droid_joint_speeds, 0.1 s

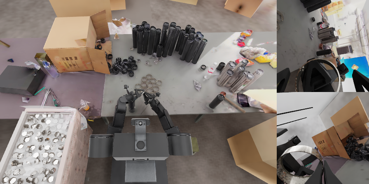R joints -11 12 20 -93 -52 27 5, 458 -38 301, 66 67 34, 74 -49 -46, 3. L joints 16 2 -14 112 68 29 -58, 441 -13 325, 52 -84 -17, -21 -32 93, 99. Camera -153 15 1311, 52 -1 -85, -1 -100 0

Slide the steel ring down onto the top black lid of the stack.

[-0.02, 0.01, 0.01, -0.01, 0.02, -0.02, 0.03, 1.00, -0.13, 0.05, 0.09, -0.05, 0.22, -0.07, 0.18, 0.19]
